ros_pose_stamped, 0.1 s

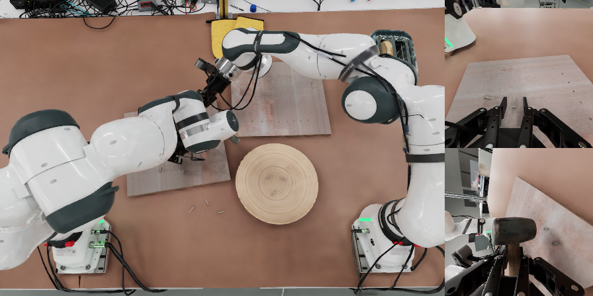R 400 125 113, -57 65 -51, 39 -33 -86, 25. L 268 239 44, -1 73 -68, 100 2 0, 35. Camera -97 -4 1034, 36 3 -93, -1 -100 -3
right_pose: {position: {x: 0.4001, y: 0.1247, z: 0.1126}, orientation: {x: -0.802, y: -0.334, z: 0.158, w: 0.470}}
right_gripper: {position: 0.0246}
left_pose: {position: {x: 0.2682, y: 0.2394, z: 0.0444}, orientation: {x: -0.643, y: -0.653, z: -0.281, w: 0.285}}
left_gripper: {position: 0.0354}

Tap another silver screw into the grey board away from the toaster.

right_pose: {position: {x: 0.4006, y: 0.1245, z: 0.1116}, orientation: {x: -0.802, y: -0.335, z: 0.157, w: 0.469}}
right_gripper: {position: 0.0004}
left_pose: {position: {x: 0.2675, y: 0.2403, z: 0.0412}, orientation: {x: -0.645, y: -0.651, z: -0.282, w: 0.285}}
left_gripper: {position: 0.0278}
